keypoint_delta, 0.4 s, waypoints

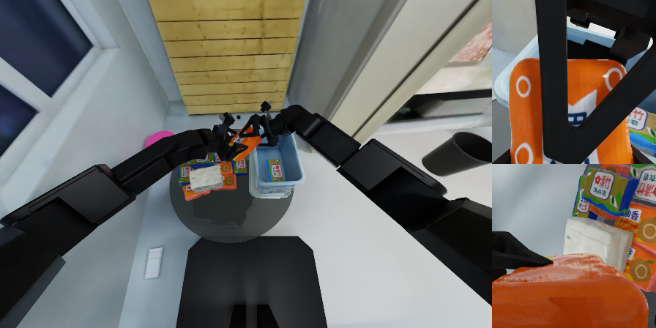R 13 438 360, -84 54 -5, 51 82 28, 99. L -18 430 342, 77 46 43, 48 0 -88, 59. Base. Camera 691, 0 86 51, 100 0 0

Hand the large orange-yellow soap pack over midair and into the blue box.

R494500499525538512474459487 L499500500490502518510502482 B500500500
